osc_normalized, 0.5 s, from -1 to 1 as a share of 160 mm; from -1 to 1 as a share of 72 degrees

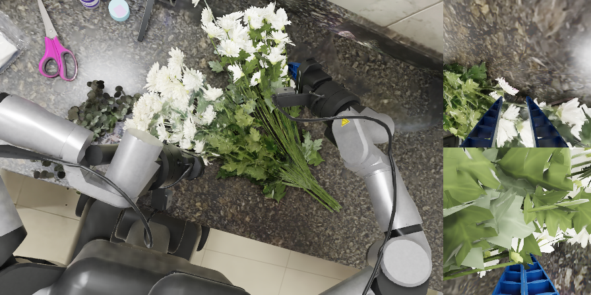R 588 -164 31, 47 44 -77, 62 45 64, 0. L 283 -1 43, 15 -45 -88, 3 89 -45, 36. Camera 295 100 856, 4 -19 -98, 33 -92 20

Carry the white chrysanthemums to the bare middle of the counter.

[0.129, -0.066, 0.006, 0.000, 0.002, 0.001, 1.00, -0.115, 0.068, -0.001, -0.003, -0.002, 0.003, 0.31]
